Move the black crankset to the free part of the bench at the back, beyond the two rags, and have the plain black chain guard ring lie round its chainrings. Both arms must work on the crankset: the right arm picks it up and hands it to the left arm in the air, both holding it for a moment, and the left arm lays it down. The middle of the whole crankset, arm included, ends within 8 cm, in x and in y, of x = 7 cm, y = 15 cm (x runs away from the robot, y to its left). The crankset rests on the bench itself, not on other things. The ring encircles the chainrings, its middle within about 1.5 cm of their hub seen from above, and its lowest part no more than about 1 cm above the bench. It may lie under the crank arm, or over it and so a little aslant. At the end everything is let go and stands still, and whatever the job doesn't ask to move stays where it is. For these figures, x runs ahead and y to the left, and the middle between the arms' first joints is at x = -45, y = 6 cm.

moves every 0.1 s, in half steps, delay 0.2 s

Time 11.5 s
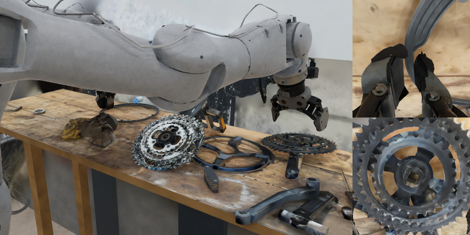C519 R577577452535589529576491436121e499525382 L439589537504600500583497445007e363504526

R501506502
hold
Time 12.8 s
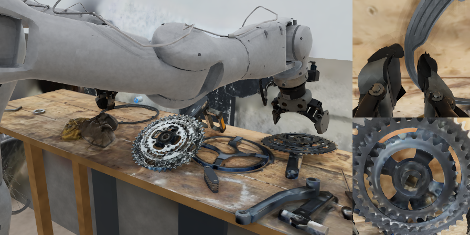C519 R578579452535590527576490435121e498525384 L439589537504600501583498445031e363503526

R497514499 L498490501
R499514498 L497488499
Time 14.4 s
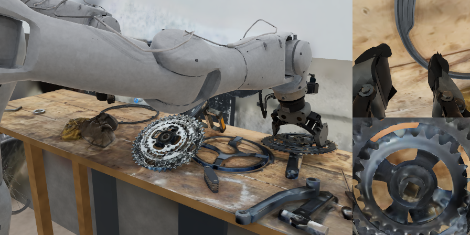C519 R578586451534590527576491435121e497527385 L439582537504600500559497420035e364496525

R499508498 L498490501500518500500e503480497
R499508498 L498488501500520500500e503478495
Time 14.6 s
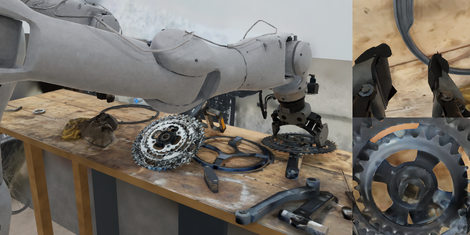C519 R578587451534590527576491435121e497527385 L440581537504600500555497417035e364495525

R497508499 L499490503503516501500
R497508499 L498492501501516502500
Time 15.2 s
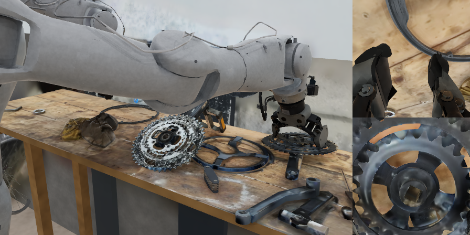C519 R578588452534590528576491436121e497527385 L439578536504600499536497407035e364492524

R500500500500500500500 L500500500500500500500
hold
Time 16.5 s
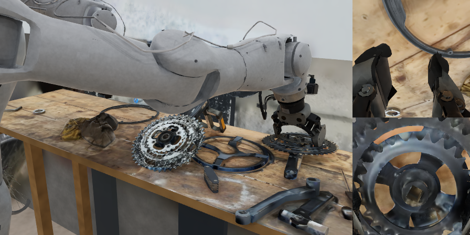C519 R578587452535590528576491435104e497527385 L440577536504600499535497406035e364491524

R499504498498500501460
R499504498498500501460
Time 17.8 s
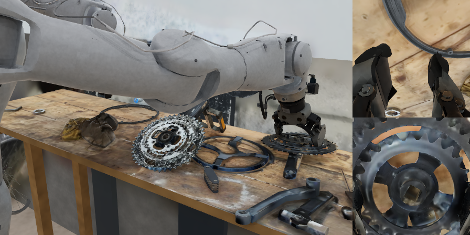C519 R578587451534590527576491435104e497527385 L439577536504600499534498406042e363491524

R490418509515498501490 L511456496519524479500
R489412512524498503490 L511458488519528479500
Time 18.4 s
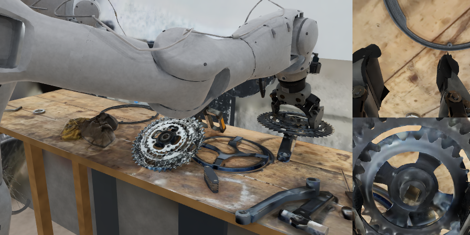C519 R573570452528587541576506435104e500526373 L441565533525596514509512401053e350486525

R480436510527502506490 L512464484519528479500
R477438514527502506490 L512464484519528479500
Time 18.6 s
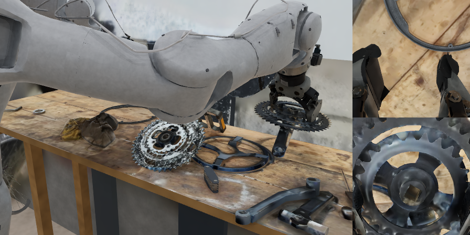C519 R570563453525583550575517435104e500527368 L443561532536591518498520402053e344485524

R477438514528504508490 L512466484519528479500
R475440514526502509490e500496466 L511468482519526479500
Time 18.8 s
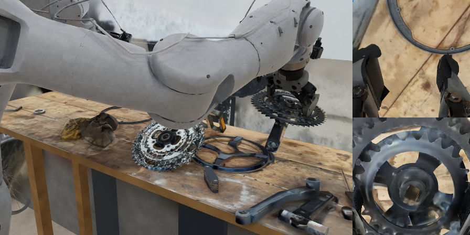C519 R568560453524580555573523436104e500528366 L444558530543588520491526404053e341485524

R475440514526502509490e500494466 L511468482519526479500
R475440514525504507490 L513468481519528479500
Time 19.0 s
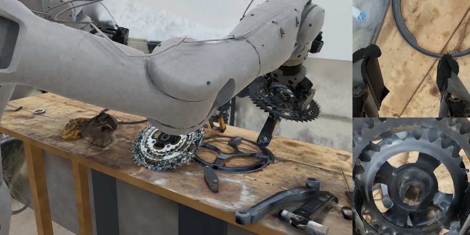C519 R565555455520575562571532438104e500528363 L445555529552583522484534407053e337486524

R471440515526504509490 L513468481519528479500
R469442516525504511490 L512468479517528480500
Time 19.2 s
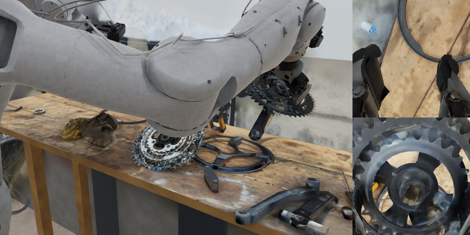C519 R562550456519571568569540439104e499529360 L446552527560577522478542412053e333487523

R469444516525504513490 L513470481517528480500
R466444519523502514490 L513470481519526479500
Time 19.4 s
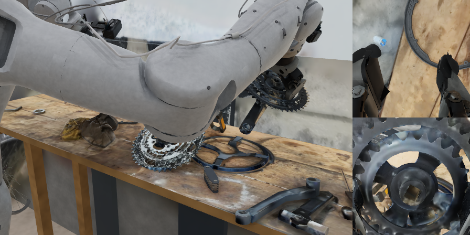C519 R558546457516567573565548441104e499530357 L447548525568571520472550418053e329488523

R464444520523502514490 L513472481517526480500
R462444520523502514490 L512472479517528482500e471526495
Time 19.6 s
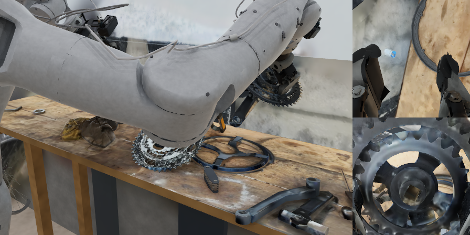C519 R555542459513562577562556445104e498531356 L449545523575564518468558425053e325490522

R462446518521502514490 L513472481519526481500e475526495
R460448521520500517490 L514474479517526480500
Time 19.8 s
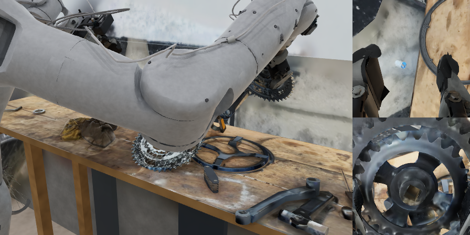C519 R550538461510557582557564448104e498532355 L450542522581557514465566433053e323492521

R457448522520498517490 L514476479517528480500
R453450525520498517490 L515478481517526480500
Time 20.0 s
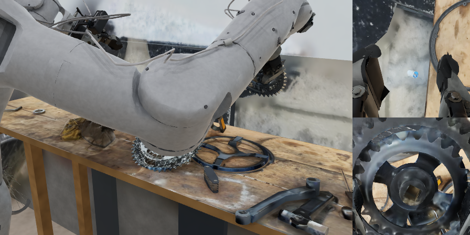C519 R546534462507553585552571452104e497534355 L451539519586550509464573442053e320494521

R452452526521496519490 L514478483517526482500
R450452526519494519490 L515478483517526482500
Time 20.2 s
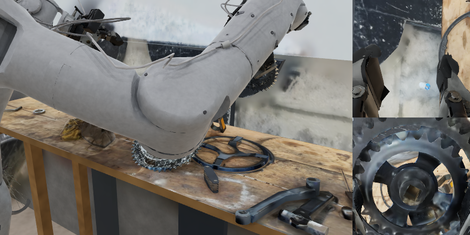C519 R542531465503548588547577457104e497535355 L453536517591542503464580451053e319495520

R450454528516494518490 L516478484517524480500
R446454530518494517490 L515478483517526480500
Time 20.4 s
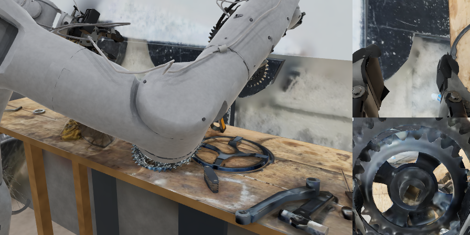C519 R537528467497543590541583462104e496537356 L454534515593536496466585461053e319496520

R445458530519492519490 L517480482517526482500
R443462531517490520490 L519480481517526482500
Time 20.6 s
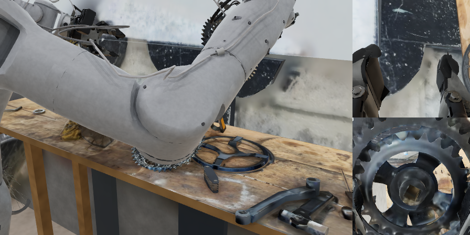C519 R530524471491537593534589468104e495539358 L456530512595527487470591472053e319496521

R441462533516490518490 L521480479519528481500
R438462535518490517490 L521480481519526481500
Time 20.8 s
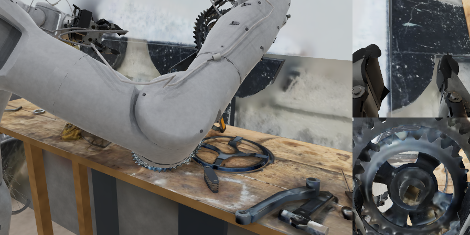C519 R526522473487533594529592472104e495541360 L458529510596523481473594479053e321496521

R436466535518490517490 L521482481517526482500
R460474521512494511490 L513490489509516489500
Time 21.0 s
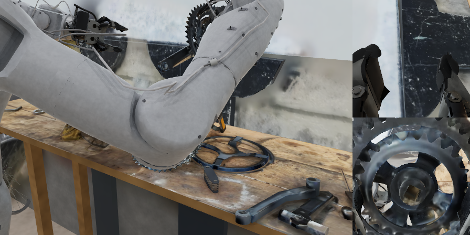C519 R520520477482527595523595478104e494544363 L460526508595517473479597489053e323495522

R459476522511492509490 L514490491511514488500e519508509
R448472529514492512490 L519482479516522484500e530508509
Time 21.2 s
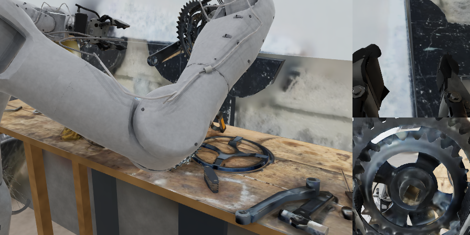C519 R515519479478523595519596481104e493546365 L461525507593514467483598494053e326495523

R453476523511492509490 L515488487509516489500
R455478523511492509490 L517490486511516488500
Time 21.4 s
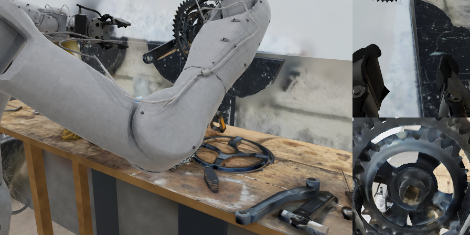C519 R509518483474518595514598486104e491549367 L463523505591510460489599502053e329496524

R449478531514492512490 L521486479516522484500
R453480523511492507490 L517488486511516488500
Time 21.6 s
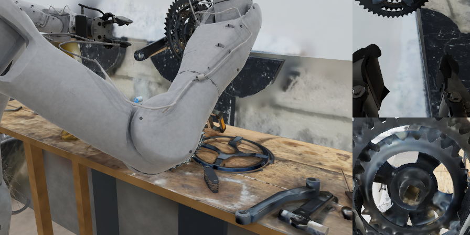C519 R507517484472515595512599488104e490551369 L464523504589509456493600506053e332496525

R459482522510494505490 L517492488511514488500
R457482524511494507490 L519492481513518488500
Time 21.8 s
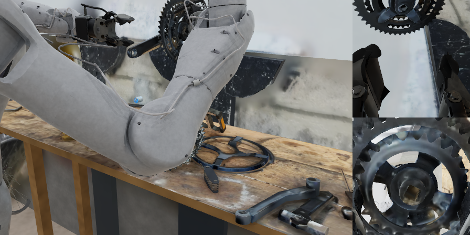C519 R501517487468511594508599491104e488552372 L466521502587506451498599510053e335496526

R452484526511492507490e489510518 L519492481512516490500
R473482513508496504490e498502507 L512494492506508494500
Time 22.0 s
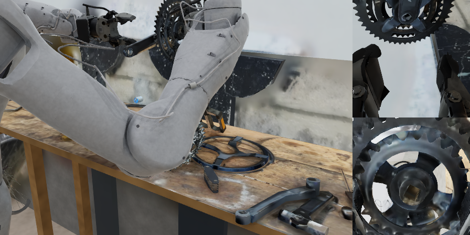C519 R498517490467508594505600493104e487554373 L468520500583505445504599515053e339496526

R478486509507496502490 L513496489505506494500
R476484512507496502490 L517496486505508494500
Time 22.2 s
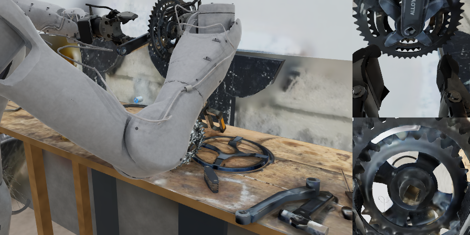C519 R495517491465506594503600495104e486555374 L469520499582504443507598517053e341496527

R475486512507496502490 L516496484505508496500
R480484510506498500490 L513498489503506497500
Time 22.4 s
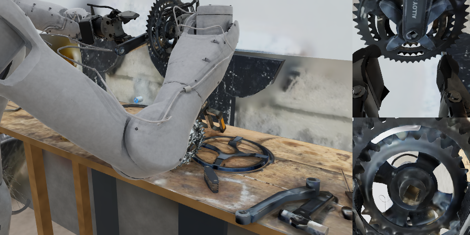C519 R493517493464505593502600496104e485556375 L471519498580504440510598519053e344495527

R482484508506498500490 L510498491503504497500
R483482505506498500490 L508498493503504497500
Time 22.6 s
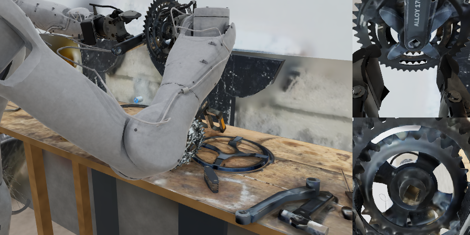C519 R492517494464504593501600496104e485556376 L472519497579504439511597520053e346495527

R485484505506498500490 L508496493
R485484507506498500490 L510498493501504497500
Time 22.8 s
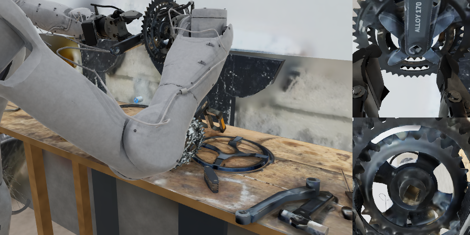C519 R490517495463503593501600497104e484557377 L473519496578503438512597521053e347495527

R485484507506498500490 L510498491
R489482504506498500490 L506498494502502499500
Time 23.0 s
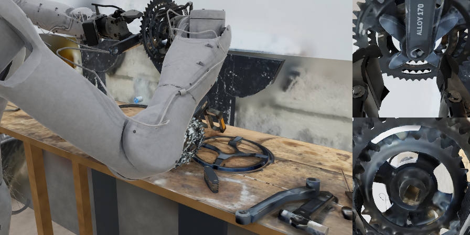C519 R489517495463503593501600497104e484557377 L474519496578503437513597521053e348495527

R492482501 L503498497
R496482499
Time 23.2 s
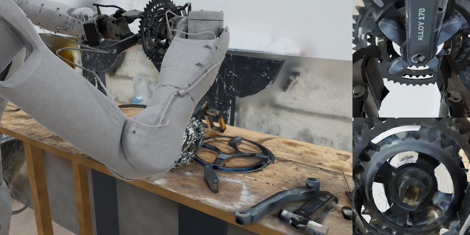C519 R488517496463502593500600498104e483557378 L474519495577503437513597521053e349495527

R496482499
R496482499
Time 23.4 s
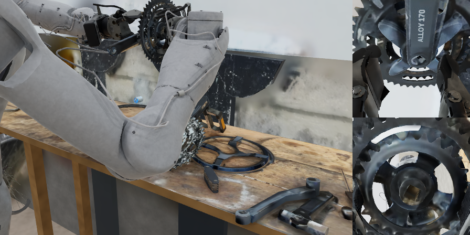C519 R488517496463502593500600498104e483557378 L474519495577503437514597522053e349495527

R496482499
R497486499
R499488498
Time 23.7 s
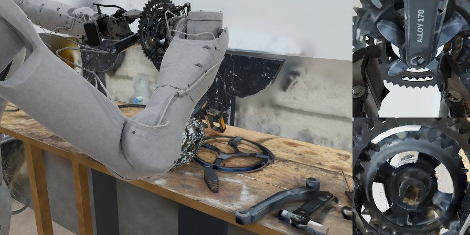C519 R488516496462501593500600499104e483557378 L474519495577503437514597522053e349495527

R500492500
hold
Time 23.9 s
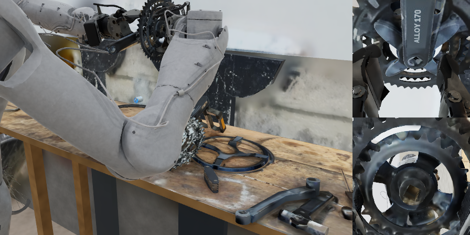C519 R488516496462501593500600500104e483557378 L474519495577503437514597522053e349495527

hold
hold
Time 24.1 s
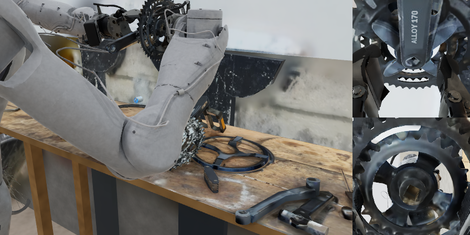C519 R488515496462500593501600500104e483557378 L474519495577503437514597522053e349495527

hold
L504502499
L507502496
L509504495
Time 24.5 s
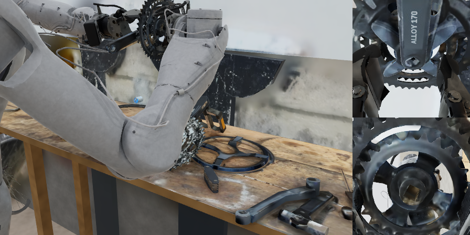C519 R488515496462500593501600500104e483557378 L475519495577504437514597522053e350495527

L511504494
L511506494
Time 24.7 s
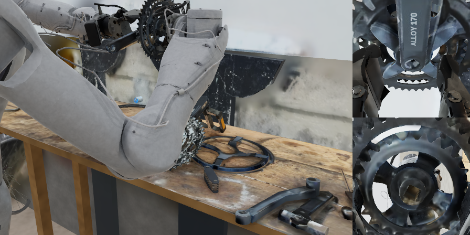C519 R488515496462500593501600500104e483557378 L476519494577504436514597522053e350495527

L511504494
L509504495
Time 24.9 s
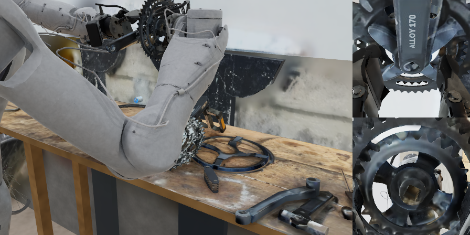C519 R488515496462500593501600500104e483557378 L477519494577504436514597522053e351495527

L509502495
L509502495
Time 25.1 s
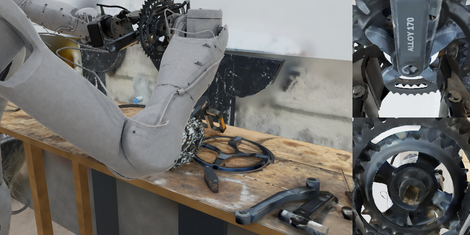C519 R488515496462500593501600500104e483557378 L478519493577504436514597522053e352495527

L511502494
L510502493
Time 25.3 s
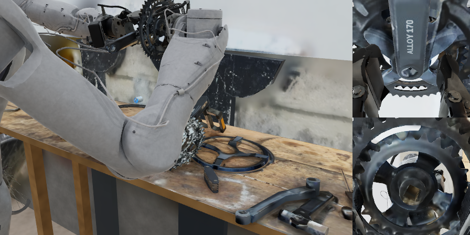C519 R488515496462500593501600500104e483557378 L478519492577504436514597522053e353495527

L508502493
L509502495
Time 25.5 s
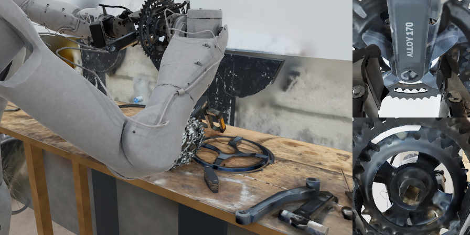C519 R488515496462500593501600500104e483557378 L480519491577504436514597522053e355495527

L509502495
L509502495
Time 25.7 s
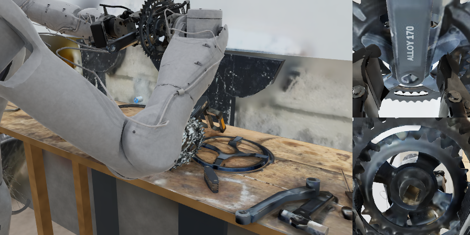C519 R488515496462500593501600500104e483557378 L480519491577504436514597522053e355495526

L509502495
L509502495
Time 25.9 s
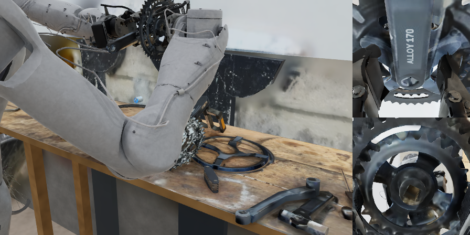C519 R488515496462500593501600500104e483557378 L481519490577504436514596522053e356495526

L509502495
L509502495
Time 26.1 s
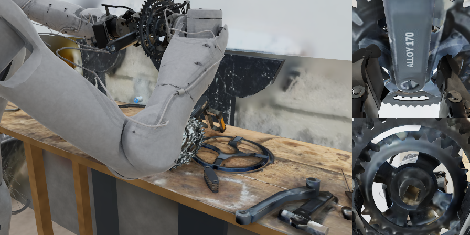C519 R488515496462500593501600500104e483557378 L482519490577504436514596522053e357495526

L500500500
R496502499 L500500500
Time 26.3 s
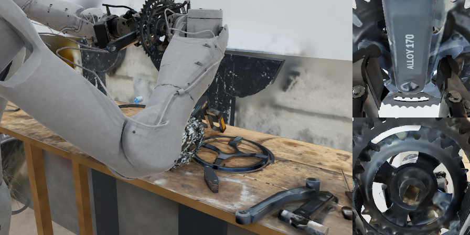C519 R488515496463500593500600500104e483557378 L483519490577504437514596523053e357495526

R494502500
R496502499
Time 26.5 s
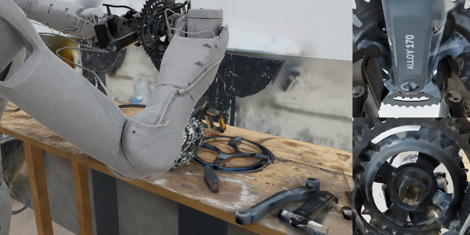C519 R488515496463500593500600500104e483557378 L483519490577504437514596522053e357495526

R496502499
L500500500500500500460
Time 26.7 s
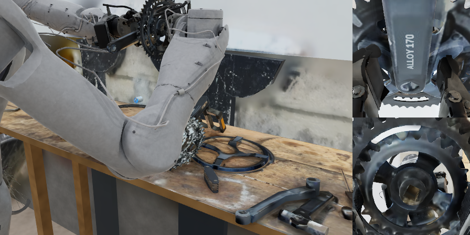C519 R488515496463500593500600500104e483557378 L483519490577504437514596522053e357495526

L499500503500500500460
L498498501499500498460
